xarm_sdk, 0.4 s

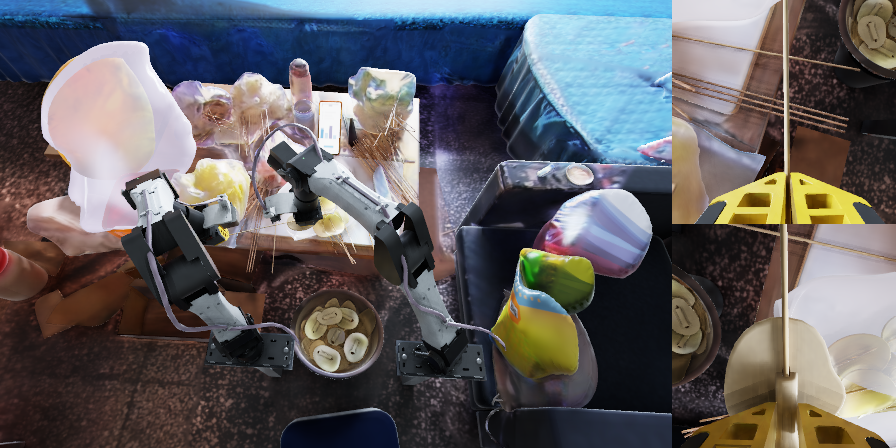R 312 119 568, 7 12 -99, 96 26 10, 9. L 257 320 554, 13 -48 -87, -96 -27 0, 1. Camera -138 17 1363, 48 2 -88, 5 -100 0
right.set_servo_cartesian([311.9, 118.8, 567.9, 174.4, -5.3, 105.6])
right.set_gripper_position(81)
left.set_servo_cartesian([257.0, 319.9, 553.7, 179.9, -29.9, -74.3])
left.set_gripper_position(8)

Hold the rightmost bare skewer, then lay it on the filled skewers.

right.set_servo_cartesian([310.9, 127.3, 566.4, 173.8, -5.6, 105.7])
right.set_gripper_position(59)
left.set_servo_cartesian([257.0, 319.9, 553.7, 179.9, -29.9, -74.1])
left.set_gripper_position(0)
